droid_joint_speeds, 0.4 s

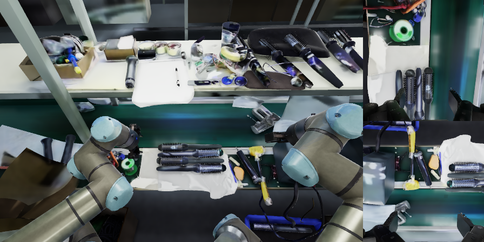R joints 44 -127 111 -96 -71 -42, 372 -367 427, 47 0 -88, -1 100 -1, 88. L joints 48 -117 124 -122 -77 51, 422 190 312, 46 -9 -89, 89 4 45, 68. Camera -48 -27 997, 67 4 -74, 4 -100 -2

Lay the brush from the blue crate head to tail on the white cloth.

[0.00, 0.00, 0.00, 0.00, 0.00, 0.00, 0.00, 0.20, -0.05, -0.11, 0.13, -0.08, 0.18, 0.23]
